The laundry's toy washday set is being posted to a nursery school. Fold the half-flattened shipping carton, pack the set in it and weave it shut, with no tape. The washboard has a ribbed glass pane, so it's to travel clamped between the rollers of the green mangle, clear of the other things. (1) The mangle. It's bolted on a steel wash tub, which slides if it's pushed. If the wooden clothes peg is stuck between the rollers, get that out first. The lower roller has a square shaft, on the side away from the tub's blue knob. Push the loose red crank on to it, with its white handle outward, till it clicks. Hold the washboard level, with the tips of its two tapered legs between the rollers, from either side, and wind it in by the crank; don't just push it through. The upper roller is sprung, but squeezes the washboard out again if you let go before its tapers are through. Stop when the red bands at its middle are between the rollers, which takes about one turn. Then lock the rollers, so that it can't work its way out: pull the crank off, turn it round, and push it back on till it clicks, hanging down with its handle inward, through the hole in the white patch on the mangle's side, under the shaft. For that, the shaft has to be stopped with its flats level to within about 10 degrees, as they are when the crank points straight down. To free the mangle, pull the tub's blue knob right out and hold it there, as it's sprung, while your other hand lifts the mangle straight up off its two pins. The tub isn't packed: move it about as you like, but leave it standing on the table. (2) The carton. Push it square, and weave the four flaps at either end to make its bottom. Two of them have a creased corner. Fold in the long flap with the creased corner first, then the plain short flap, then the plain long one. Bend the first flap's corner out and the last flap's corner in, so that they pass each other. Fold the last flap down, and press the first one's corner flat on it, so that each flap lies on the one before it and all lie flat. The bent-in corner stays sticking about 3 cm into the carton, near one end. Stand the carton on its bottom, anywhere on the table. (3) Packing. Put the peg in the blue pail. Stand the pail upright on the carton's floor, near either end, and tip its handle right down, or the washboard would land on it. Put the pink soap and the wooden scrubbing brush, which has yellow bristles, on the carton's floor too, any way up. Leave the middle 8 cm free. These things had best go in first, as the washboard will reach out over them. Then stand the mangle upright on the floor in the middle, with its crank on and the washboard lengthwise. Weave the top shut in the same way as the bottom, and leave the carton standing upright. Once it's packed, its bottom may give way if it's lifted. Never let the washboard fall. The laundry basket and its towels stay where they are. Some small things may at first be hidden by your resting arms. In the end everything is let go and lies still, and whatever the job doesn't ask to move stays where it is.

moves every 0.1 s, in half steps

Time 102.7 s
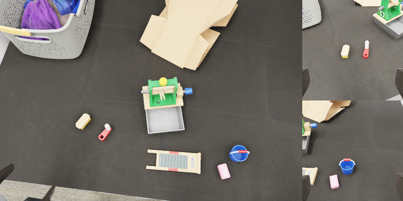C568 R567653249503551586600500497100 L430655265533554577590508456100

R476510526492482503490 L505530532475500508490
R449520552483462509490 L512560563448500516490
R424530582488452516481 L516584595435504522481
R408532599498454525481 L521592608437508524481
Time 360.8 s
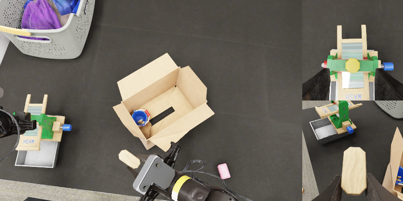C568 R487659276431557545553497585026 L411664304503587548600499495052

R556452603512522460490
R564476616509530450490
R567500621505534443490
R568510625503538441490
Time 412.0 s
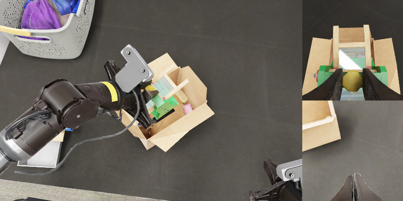C568 R562652272482572567597504522000 L497638312558570541556503417022

R495488507505490493500 L510492500501500494490
R495488507505490493500 L510492500501500494490
R497488507505490491500 L510492500501500494490
R495488507505490493500 L508492501
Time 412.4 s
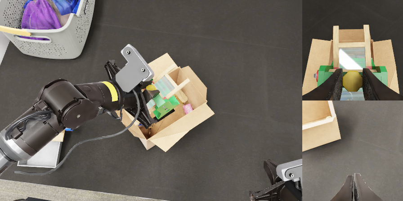C568 R562652272482572567597504522000 L498637312559569542556502417022

R495488507505490493500 L506494501
R497488507505490491500 L504498501
R495488507505490493500 L502498500
R495488507505490493500
R495488507505490491500
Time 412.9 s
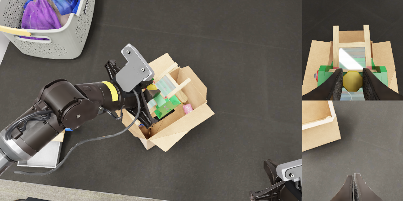C568 R562652272482572567597504522000 L498637312559569542556502417022

R495488507505490491500
R497488507507490491500
R499488508507490491500
R499488508507490491500
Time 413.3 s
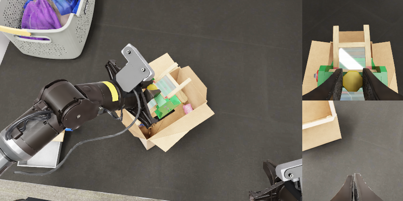C568 R562652272482572567597504522000 L498637312560568542556502417022

R497488509507490493500
R497488509507490493500
R495488509507490493500
R495488507505490493500
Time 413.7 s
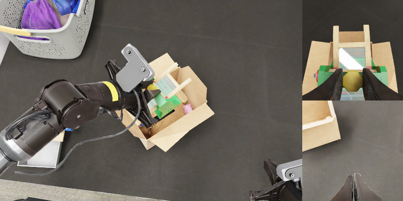C568 R562652272482572568597504522000 L499637312560568542556502417022

R495488507505490493500
R495488507505490493500 L507522505497500505490
R495488507505490493500 L513544508493500509490
R495488507505490493500 L520562509490500514490
R495488507505490493500 L520568511488500516490
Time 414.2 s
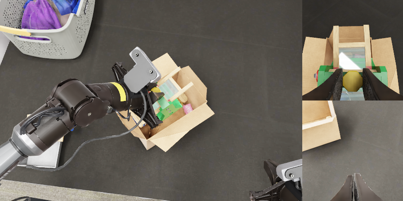C568 R562652272482571568597503523000 L501644312557572538555501416022

R495490507505492493500 L516568512488498516490
R497492507503494495500 L514566512489498518490
R501494506 L514564514489498518490
R505494505 L517562516491500518490
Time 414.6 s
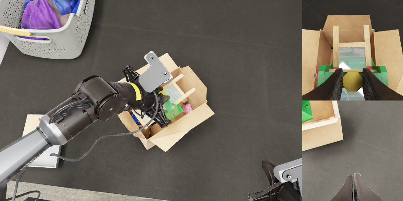C568 R561651272480571568596502526000 L505654315551579534555500416022

R505496505 L517560516490500516490
R505496505 L517558518490500516490
R505496505 L517556518490498516490
R505496505 L517556518491498518490
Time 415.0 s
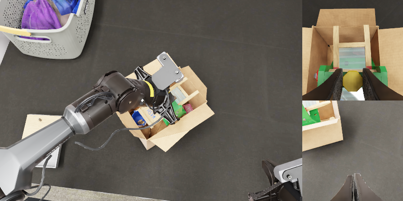C568 R561651272480571568596502526000 L510663318547583530555500416022

R505496505 L510556513492498515490
R505496505 L503554508494500513490
R505498503 L496554503495500509490
R505498503 L494550501499500506490
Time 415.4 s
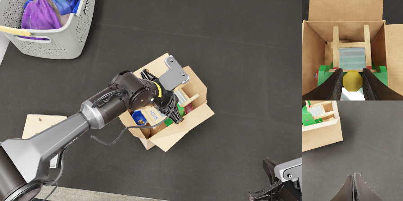C568 R561650273480571568596501526000 L512671320543586528555500416022

L492550499
L490552498
L487548494
L485542492
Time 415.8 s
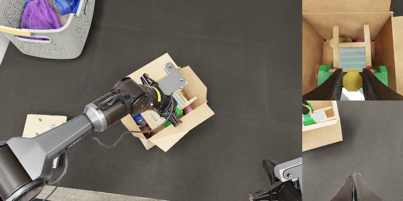C568 R561650273480571568596501527000 L511678320543586529555501417022

L484536490
L487532492
L489526494
L491522493
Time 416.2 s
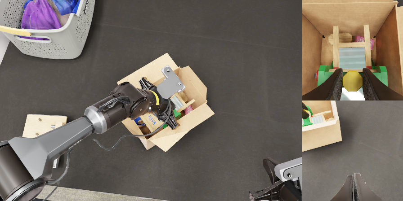C568 R561650273481571568596501526000 L510681319543586529555501416022

L491524495
L491524495
L489524494497500505490
L489526494495500505490
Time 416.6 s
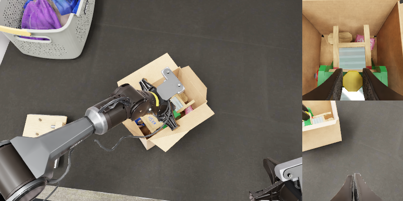C568 R561650273481571568596500526000 L510683319543586529555501416022

L489520494495500505490
L491516495
L489514496
L489512496
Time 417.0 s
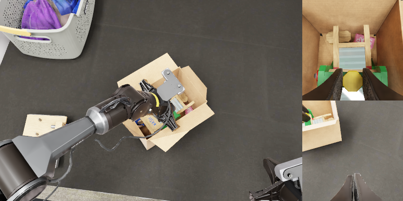C568 R561650273481571568596500526000 L510684319542586528555501416022

L489510496
L489510496
L489510496
L489510496
L491508497
L493506497
L496504499
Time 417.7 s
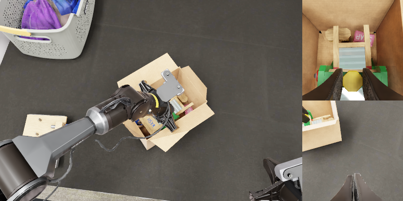C568 R561650273481571568596500526000 L510685318542587528555500416022

L498504498
L498504498
L498504498
hold
L498502498
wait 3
L498506498
L498508498
L498508500500500500506
L498506500
L498506498
L500506498
L498506498
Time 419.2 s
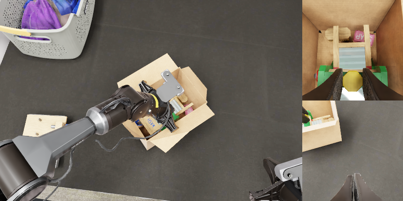C568 R561650273481571568596500526000 L510685318542587528555500416022

R465530520499486496500 L498506500500500500524
R429560537499474492500 L498506500500500500524
R405584551505472491500 L498508498498500502514
R400592558513478494500 L495510497
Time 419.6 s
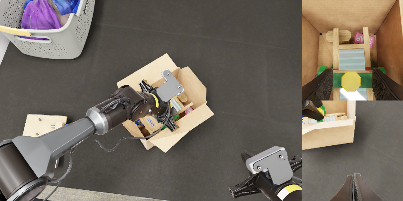C568 R550660279475571565591496540000 L510685319542586528554501416045

R396588560517484504500 L495502495
R394584561518486511500 L493494493
R396576558499486506500 L486468488
R397570556482486499500 L479444485
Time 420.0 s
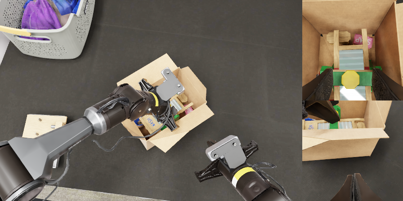C568 R534675290469570565588495547000 L510681318543586528554501416045

R419546555479490495500 L472434492
R439524554484496498500 L468436503499496504500
R458486543495498507500 L448454546492500499490
R471460533502500512500 L434470583487502492490
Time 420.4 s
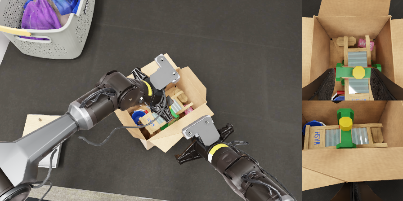C568 R523678299467574559586498551000 L505668322545585529555499416039

R475454532490500502500 L424482611487510484481
R472458539476502489500 L427496616488516476481
R468474545467500483500 L431502618494520473481
R465488546467500483500 L433500617502518471485
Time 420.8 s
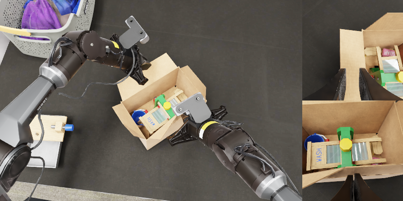C568 R519672307472582550587499550000 L492663345559577525549490414010

R463506546476498488500 L458506571501514480488
R461518546487498494500 L484510527497510490494
R462530542494498499500 L503516495493506497500
R463538538 L510518484492506499500
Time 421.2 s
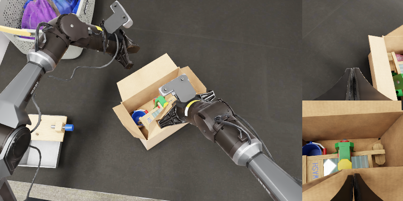C568 R513675316476587544586499550000 L487662353564572525546490412000

R473540522 L508518487492504499500
R479540511 L508518487492504501500
R488526500 L506520487492504501500
R493516493 L506520487492504501500
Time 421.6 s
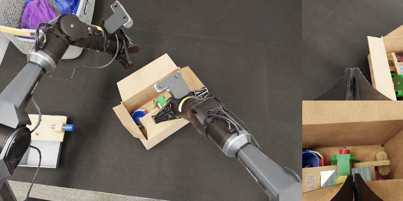C568 R511679320474586545586499551000 L487662353565572525546490412000

R496514488 L506520487492504501500
R496514486 L506520487492504501500
R502508488 L506520487492504501500
R505502491498498498500 L504518489492502501500
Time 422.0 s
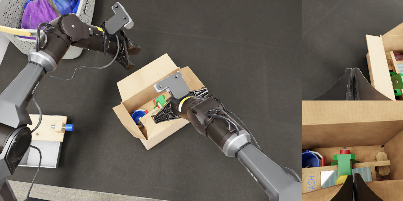C568 R510679320474586545586499551000 L488663352565573523545488411000

R527472502503494493500 L503514491494502501500
R544440509509490491500 L501508494
R561418529506492497500 L501504496
R565406545502494510500 L502504498
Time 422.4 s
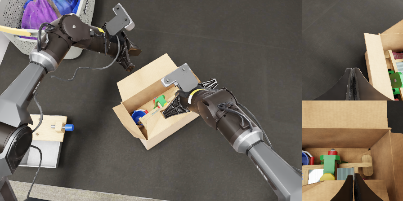C568 R517672325475585547584495554000 L488663352565573522544488411000

R565416557493496523500 L502504498
R562428561487494532500 L500504498
R561472553488494524500
R559510542492494513500
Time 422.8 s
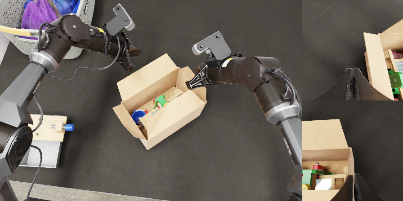C568 R528661336464582545584507554000 L488664352565573522544487411000

R537544515495496505500
R514560498496496503500
R486546488
R470528486
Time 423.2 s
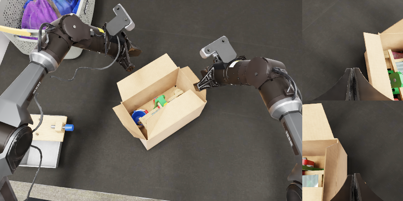C568 R534670338463583542583509555000 L488664351565573522544487411000

R449504486
R433488482
R431502472
R436516467
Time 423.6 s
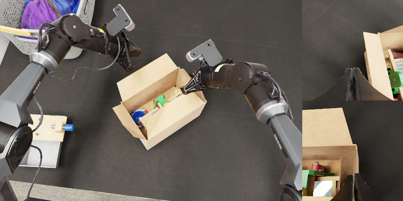C568 R524671336462582542582509556000 L488664351565573521544487411000

R448536465
R456550464
R469548472
R481542479496500503500
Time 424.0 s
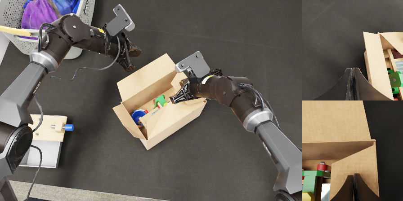C568 R519678333463582544583508555000 L488664351565573521544487411000

R487528484
R487520484494498503500
R489518481494498501500
R491518481494498501500
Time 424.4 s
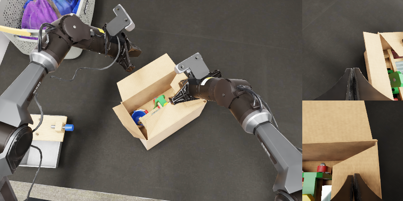C568 R519679333462581545583509555000 L488664351565573521544487411000

R491508479494498499500
R490496475495498497500
R492466459500498490500
R492436445504498483500
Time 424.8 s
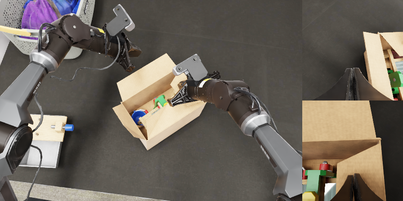C568 R518677331464582545583506555000 L488664351565573521544487411000

R512432417507500493500
R533446398509502507500
R550468379511500517500
R556478376512502523500
